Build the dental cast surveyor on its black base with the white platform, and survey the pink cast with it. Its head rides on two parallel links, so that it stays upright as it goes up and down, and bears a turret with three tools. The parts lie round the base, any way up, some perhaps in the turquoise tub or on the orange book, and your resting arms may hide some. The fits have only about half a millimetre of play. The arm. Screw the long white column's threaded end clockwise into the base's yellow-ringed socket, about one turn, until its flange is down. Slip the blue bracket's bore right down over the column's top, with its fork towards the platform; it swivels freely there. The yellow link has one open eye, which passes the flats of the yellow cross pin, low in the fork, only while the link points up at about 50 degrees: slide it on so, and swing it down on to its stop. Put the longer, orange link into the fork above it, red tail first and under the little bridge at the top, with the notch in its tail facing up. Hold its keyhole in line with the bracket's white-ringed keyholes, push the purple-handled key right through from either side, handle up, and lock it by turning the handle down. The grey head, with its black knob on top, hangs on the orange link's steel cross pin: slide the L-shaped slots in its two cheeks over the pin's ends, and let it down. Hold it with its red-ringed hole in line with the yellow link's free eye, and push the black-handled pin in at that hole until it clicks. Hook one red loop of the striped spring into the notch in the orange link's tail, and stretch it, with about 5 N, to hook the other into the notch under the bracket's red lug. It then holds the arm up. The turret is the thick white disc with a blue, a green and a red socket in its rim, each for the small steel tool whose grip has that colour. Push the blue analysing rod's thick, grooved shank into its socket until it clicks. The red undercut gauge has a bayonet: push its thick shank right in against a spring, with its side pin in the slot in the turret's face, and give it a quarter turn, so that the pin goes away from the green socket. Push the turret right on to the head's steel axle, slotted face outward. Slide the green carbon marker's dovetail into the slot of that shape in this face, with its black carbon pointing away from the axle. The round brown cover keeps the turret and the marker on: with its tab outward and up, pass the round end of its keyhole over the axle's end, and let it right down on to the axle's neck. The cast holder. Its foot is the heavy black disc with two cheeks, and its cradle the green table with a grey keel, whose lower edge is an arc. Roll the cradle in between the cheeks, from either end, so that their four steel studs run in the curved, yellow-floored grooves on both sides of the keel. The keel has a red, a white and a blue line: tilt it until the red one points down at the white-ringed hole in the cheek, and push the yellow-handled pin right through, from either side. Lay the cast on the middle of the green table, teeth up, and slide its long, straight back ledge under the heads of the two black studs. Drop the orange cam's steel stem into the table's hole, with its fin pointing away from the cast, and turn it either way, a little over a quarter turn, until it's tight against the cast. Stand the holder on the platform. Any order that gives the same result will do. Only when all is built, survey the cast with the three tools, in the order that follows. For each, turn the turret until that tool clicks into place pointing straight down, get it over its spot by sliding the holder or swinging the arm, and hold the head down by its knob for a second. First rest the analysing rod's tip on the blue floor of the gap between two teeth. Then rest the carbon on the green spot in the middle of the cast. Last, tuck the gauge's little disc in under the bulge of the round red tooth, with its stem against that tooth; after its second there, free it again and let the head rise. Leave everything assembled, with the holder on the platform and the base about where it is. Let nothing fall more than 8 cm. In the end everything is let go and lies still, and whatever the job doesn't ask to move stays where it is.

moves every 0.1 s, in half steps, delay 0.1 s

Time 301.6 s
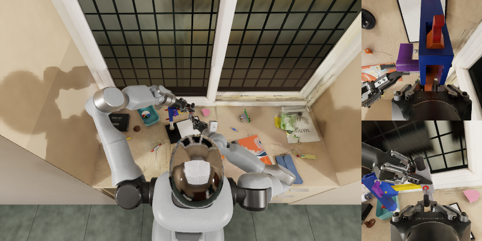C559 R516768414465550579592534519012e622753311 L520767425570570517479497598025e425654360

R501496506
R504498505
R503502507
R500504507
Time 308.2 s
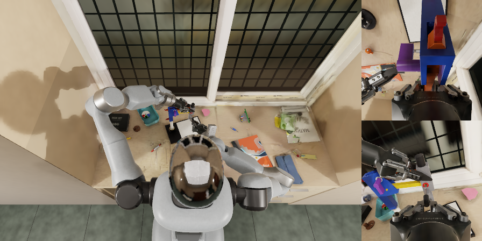C559 R516769411468548581592534516012e621755308 L520767425570570517479497598025e425654360

hold
R500498500498498499490
R499498502496496499490
R502496504
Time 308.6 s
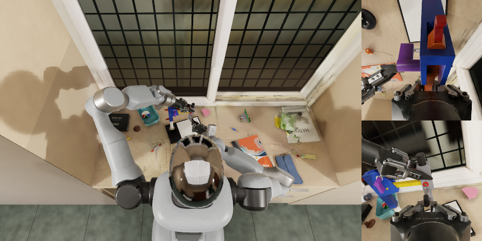C559 R515769411467550580592535517013e621755309 L520767425570570517479497598025e425654360

R505496503
R504500501
hold
hold
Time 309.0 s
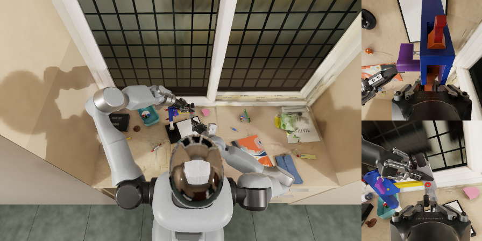C559 R515768411466550580592535517013e621755309 L520767425570570517479497598025e425654360

hold
hold
hold
hold
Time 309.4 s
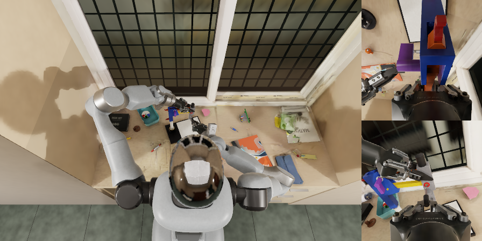C559 R516769411466550580592535517013e621755309 L520767425570570517479497598025e425654360

hold
hold
hold
hold
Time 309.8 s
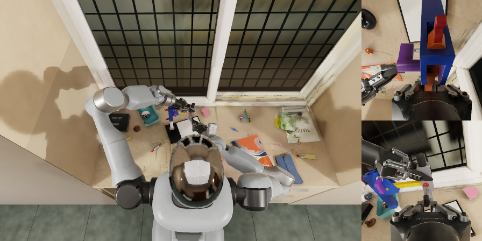C559 R516769411466550580592535517013e621755309 L520767425570570517479497598025e425654360

hold
hold
hold
hold
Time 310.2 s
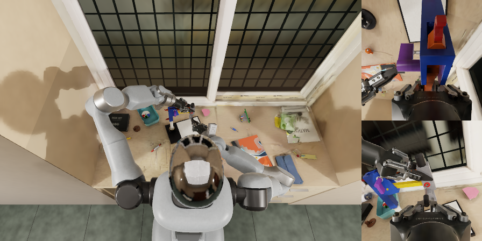C559 R516769411466550580592535517013e621755309 L520767425570570517479497598025e425654360

hold
hold
hold
hold
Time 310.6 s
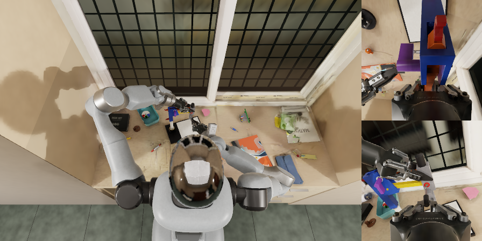C559 R516769411466550580592535517013e621755309 L520767425570570517479497598025e425654360

hold
hold
hold
hold
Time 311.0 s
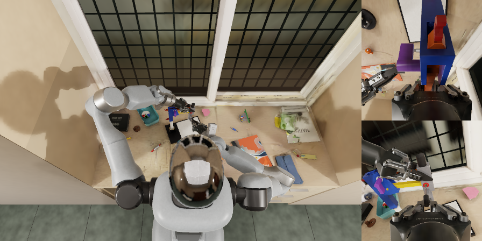C559 R516769411466550580592535517013e621755309 L520767425570570517479497598025e425654360

hold
hold
hold
hold
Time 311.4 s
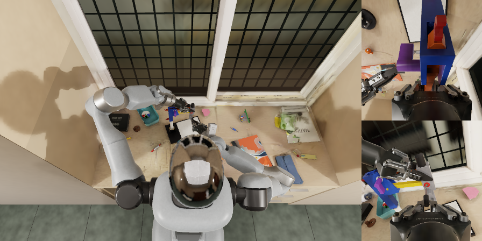C559 R516769411466550580592535517013e621755309 L520767425570570517479497598025e425654360

hold
hold
hold
R500504500500498500490
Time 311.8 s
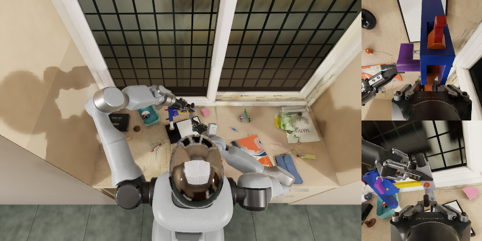C559 R516769411466550580592535517013e621755309 L520767425570570517479497598025e425654360

R499506502500496500490
R499504504
R501504506
R500502507
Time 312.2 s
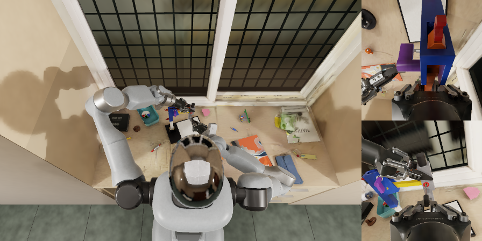C559 R516769411465550579592534519013e622754309 L520767425570570517479497598025e425654360

R498502506
R497500508
R495500507
R497500508
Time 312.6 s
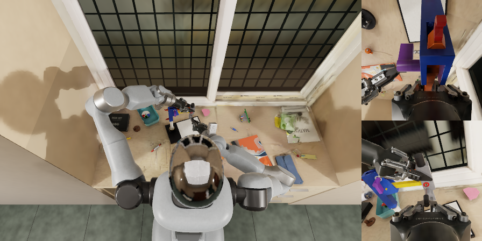C559 R516769412465550579592534519013e622754310 L520767425570570517479497598025e425654360

R497500508
R496498509
R496496509
R498496510 L501500496
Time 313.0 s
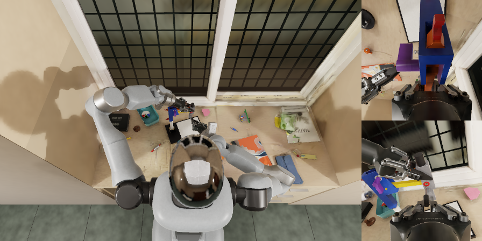C559 R515770413465551579592534519013e622754310 L520766425569570518478497598025e425654360

R500498510 L502500494
R499498512 L502500494
R499500512 L502500494
R498498513 L502500494
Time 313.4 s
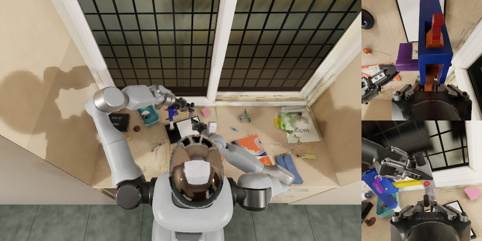C559 R515770413465551579592534519013e621754311 L520766426569570518478497597025e425654360

R496496512 L503502492
R498496513 L504502491
R501496513 L504502491
R502496511 L505502489
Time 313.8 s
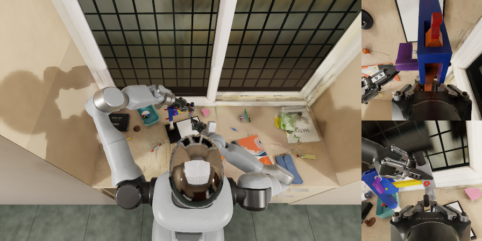C559 R515770414465551578592534519013e621754311 L519766427569570519478496597025e425653360

R502496511 L505502489
R502496511 L504502488
R502496511 L505502486
R502496511 L506502487
R502496511 L506502487
R502496511 L505502486
R502496511 L505502486
R503496509 L506502487
R503496509 L506502487
R502496511 L505502486
R502496511 L505502486
R503496509 L506502487
R502496504 L506502487
R504498498 L505502486
R503498495 L505502486
R503498492 L504502491
R502498490500500500490 L503502492
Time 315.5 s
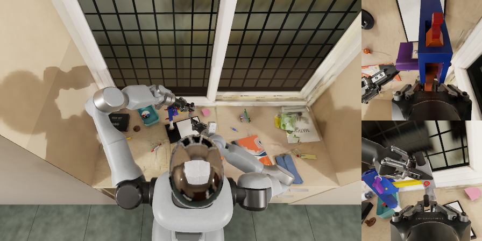C559 R515770413465551579592535519013e621754311 L520766426569570518478497598025e425653360

R502500487 L503502495
R500502490
R499502494
hold
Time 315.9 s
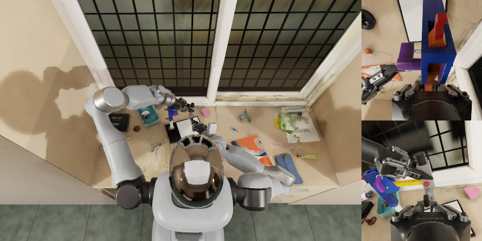C559 R515769411465550579592534519013e622754310 L520766425569570517479497598025e425653360

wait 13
R503496502501504498490
R507490505503506500490
R499490502
R498496499
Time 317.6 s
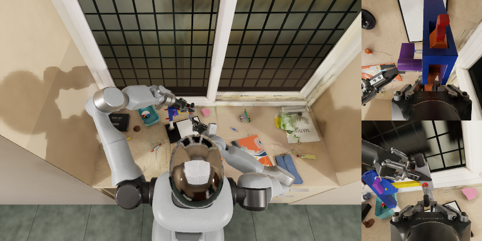C559 R516769412467550580593534517013e621754310 L520767425569570517479497598025e425654360

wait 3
R500498500500498500490
R503496500497496500490
R502498501
R503496507
R500498507
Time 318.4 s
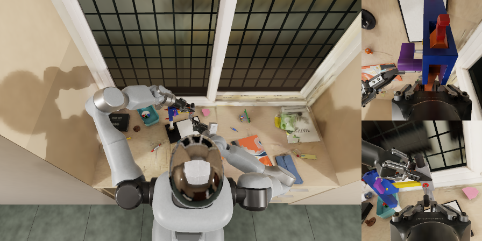C559 R516768411466551579592534518013e622754310 L520767425569570517479497598025e425654360

R500500507
R499500509
R497500508
R497500508
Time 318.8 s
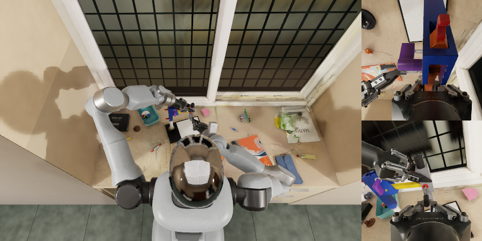C559 R516768412466551579592534518013e622754310 L520767425570570517479497598025e425654360

R497500508
R498498506
R498498506
R498500506
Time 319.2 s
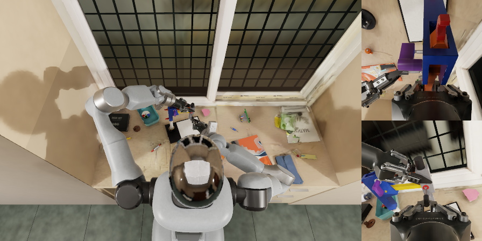C559 R516768413466551579592534518013e621754311 L520767425570570517479497598025e425654360

R500502507
R498502506
R498502506
R497502505
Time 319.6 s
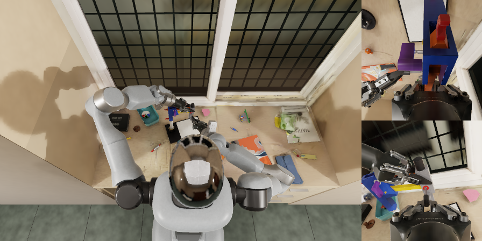C559 R516768414466551579592534518013e621754311 L520767425570570517479497598025e425654360

R495500504
R497500505
R498500506
R497500505
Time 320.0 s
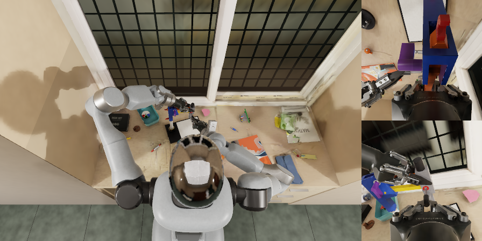C559 R516768415466551579592534518013e621754312 L520767425569570517478497598025e425654360

R498500503
R498500503
R498500503
R498500503
R498500503
R498500503
R498500503
R498500503
R498500503
R498500503
R498500503
R498500503
R498498499
R501496496
R502498497
R503498500
R500502503
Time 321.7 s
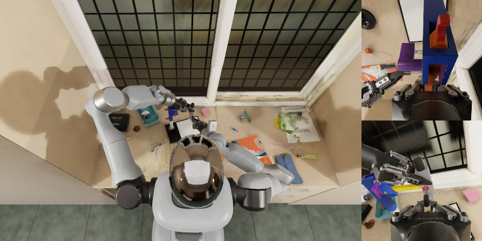C559 R516768414466551579592534518012e621754312 L520767425570570517479497598025e425654360

R500504503
R498504503
R496502502
R494500501
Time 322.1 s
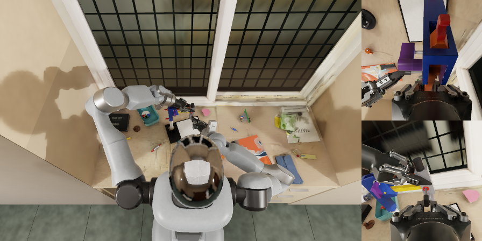C559 R516768415466551579592534518012e621754311 L520767425570570517479497598025e425654360

R494498501
R497496500
R499496502
R500498503
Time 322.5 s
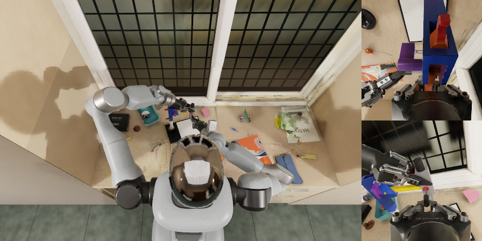C559 R516768415466551579592534518012e620754312 L520767425570570517479497598025e425654360

R502498504
R502502504
R500504503
R498502503
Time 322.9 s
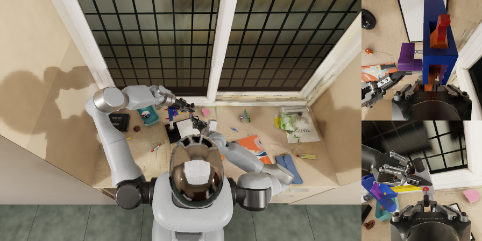C559 R516768415466551579592534518012e621754312 L520767425570570517479497598025e425654360

R496502502
R496500502
R494498501
R497498500
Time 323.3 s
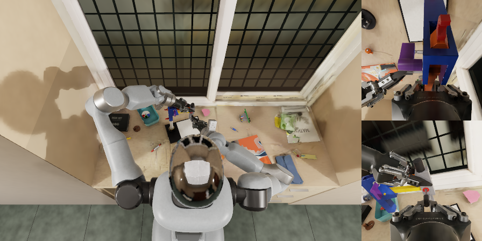C559 R516768416466551579592534518012e620754312 L520767425570570517479497598025e425654360

R499500502
hold
hold
hold
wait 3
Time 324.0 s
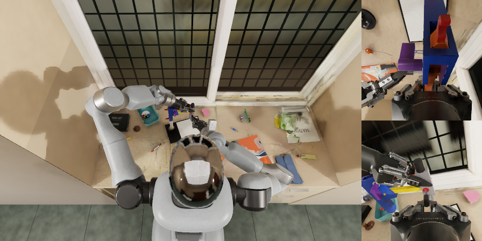C559 R516768416466551579592534518012e620754312 L520767425570570517479497598025e425654360

R499498502
R499498502500502500490
R500500503
R499500504503502500490
R499502504
R498504503
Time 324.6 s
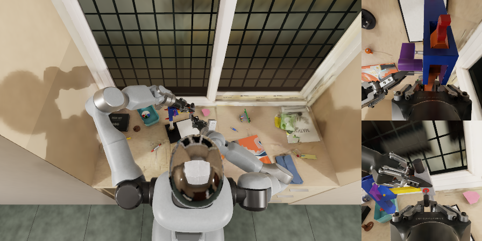C559 R516768416466550580592534518012e620755313 L520767425570570517479497598025e425654360

R496502502502502501490
R496500502
R496500502
R498498503502500501490
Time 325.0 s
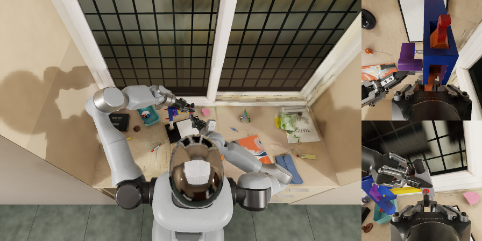C559 R515768417467549580593534517012e619755313 L520767425570570517479497598025e425654360

R499500504
R500502503
R499502504502502501490
R498504503
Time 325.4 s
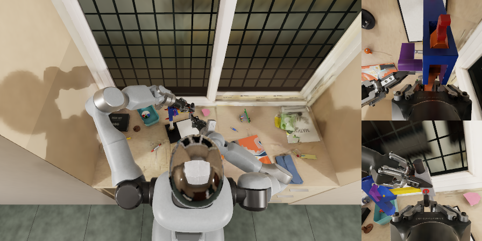C559 R515768417467549581592534518012e619755313 L520767425569570517478497598025e425654360

R495504504502502501490
R495502504
R497502505502502501490
R498502503 L501500496
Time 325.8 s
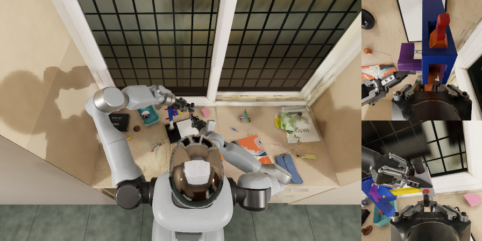C559 R515768418467547582592534517012e619756312 L520766426569570518478497598025e425654360

R498502503 L501500496
L502500494
L502500494
L502500494
L502500494
L502500494
L502500494
L502500494
L502500494
L502500494
L502500494
L502500494
L502500494
R500500497 L502500494
R500496493 L502500494
R502498494 L502500494
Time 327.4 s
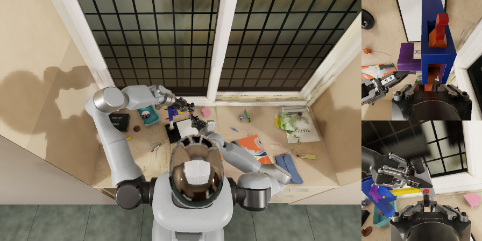C559 R515768418468547582592534517012e619756312 L520766426569570518478497598025e425654360

R502500497
R502502501
R502504501
R499504502
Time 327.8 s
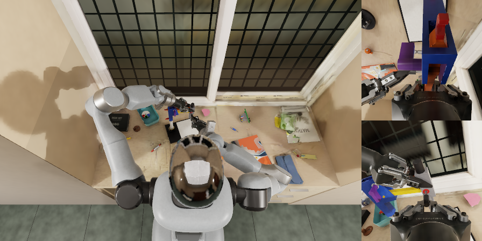C559 R515768417467547582592534517012e619756312 L520766425569570517479497598025e425654360

R497504500
R496502502
R494500501
R497498500
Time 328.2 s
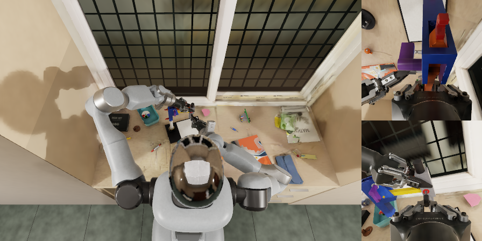C559 R515768418468547582592534517012e619756312 L520766425569570517479497598025e425654360

R499496502
R500498503
R502500504
R502502504
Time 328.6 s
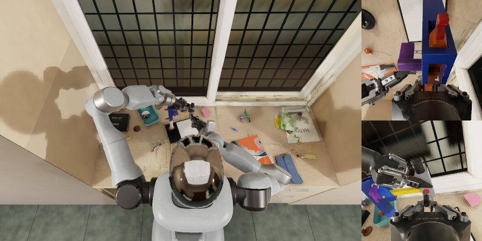C559 R515768418468547582592534517012e618756312 L520766425569570518478497598025e425654360

R500504503
R498504503
R497504505
R495502504
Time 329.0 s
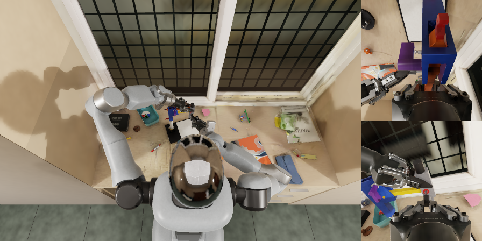C559 R515768418467547582592534517012e619756312 L520766425569570518478497598025e425654360

R496500502 L501500496
R498500503 L502500494
R499500504 L502500494
R498502503504502501490 L502500494
